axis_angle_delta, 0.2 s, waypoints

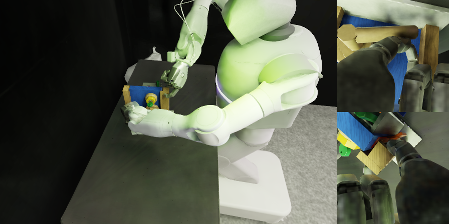R 415 -21 214, 64 -16 -75, -16 -98 7, 41, tips -53 -65 201, -52 -117 200, -29 -73 101, -9 -76 96, 11 -84 87. L 565 24 72, 2 -37 -93, 78 -57 25, 0, tips -37 93 187, -39 98 187, -23 80 98, -2 81 92, 15 86 84. Camera 364 727 826, 4 -70 -72, -100 -5 0

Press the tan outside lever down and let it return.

right position: -0.1 0.0 0.1; rotation: -0.16 0.29 0.95 0.1; gripper: 0.0; thumb: 0.0 0.0 0.0; index: 0.0 0.0 0.0
left position: -0.2 -0.1 -1.3; rotation: 0.50 0.86 -0.09 0.7; thumb: 0.0 0.0 0.0; index: 0.0 0.0 0.0; middle: 0.0 0.0 0.0
